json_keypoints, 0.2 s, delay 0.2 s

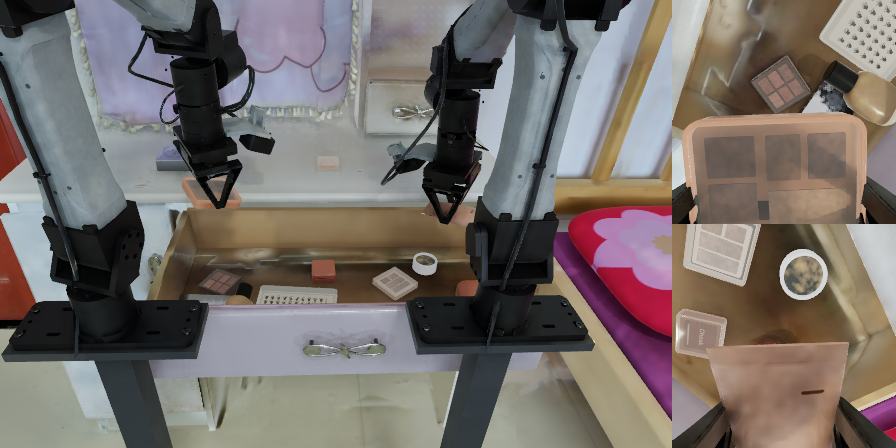R 251 -234 9, -2 -7 -100, 84 -53 2, 50. L 238 149 56, 5 0 -100, -89 -46 -5, 73. Camera -411 -3 413, 84 -5 -55, -5 -100 3
{"right": {"points": [253.5, -225.6, 129.1, 222.0, -215.4, 8.6, 280.8, -252.6, 10.2]}, "left": {"points": [231.0, 149.1, 176.2, 196.3, 127.1, 54.2, 278.7, 170.1, 58.6]}}

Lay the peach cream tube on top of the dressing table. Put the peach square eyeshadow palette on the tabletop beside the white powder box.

{"right": {"points": [291.1, -240.5, 164.3, 258.1, -240.3, 45.2, 312.7, -263.7, 44.9]}, "left": {"points": [264.4, 189.5, 194.8, 247.7, 157.7, 73.2, 309.9, 210.9, 78.4]}}
